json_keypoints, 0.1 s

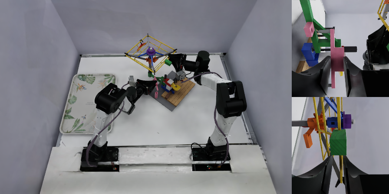R 495 -92 254, 27 96 -3, 3 3 100, 20. L 422 -3 109, 79 -61 2, 0 3 100, 23. Camera -173 54 959, 50 0 -87, -1 -100 0
{"right": {"points": [463.1, -207.2, 258.2, 494.4, -92.1, 234.3, 495.6, -91.1, 274.4]}, "left": {"points": [326.7, 69.9, 107.0, 421.8, -2.7, 130.9, 421.9, -3.8, 87.4]}}

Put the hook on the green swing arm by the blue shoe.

{"right": {"points": [459.2, -220.8, 264.9, 489.2, -105.1, 242.0, 489.4, -104.3, 282.9]}, "left": {"points": [326.7, 69.9, 107.0, 421.8, -3.0, 119.1, 421.8, -3.5, 99.1]}}
